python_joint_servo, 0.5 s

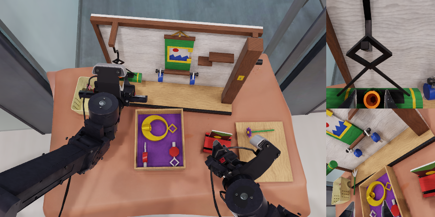R joints 52 56 29 -6 35 73, 264 -134 200, 85 18 -49, -26 -68 -69, 28. L joints -29 106 52 36 -22 -5, 475 108 170, 94 -11 -33, -12 -99 -2, 27. Camera 126 -3 813, 37 0 -93, -3 -100 -1
right.servo_j([0.914, 0.976, 0.504, -0.103, 0.612, 1.275])
right.gripper.move(0.028)
left.servo_j([-0.507, 1.845, 0.914, 0.626, -0.385, -0.094])
left.gripper.move(0.027)

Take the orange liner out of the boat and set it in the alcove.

right.gripper.move(0.029)
left.servo_j([-0.504, 1.833, 0.922, 0.599, -0.372, -0.095])
left.gripper.move(0.000)
